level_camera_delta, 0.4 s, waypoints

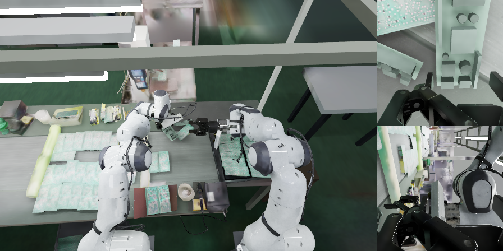R 4 1022 691, -100 1 0, -1 -100 0, 88. L -147 1216 821, 2 100 -1, -82 1 -58, 78. Camera 1250, 0 82 57, 100 0 0

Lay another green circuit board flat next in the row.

R500500500 L501519502500500500499
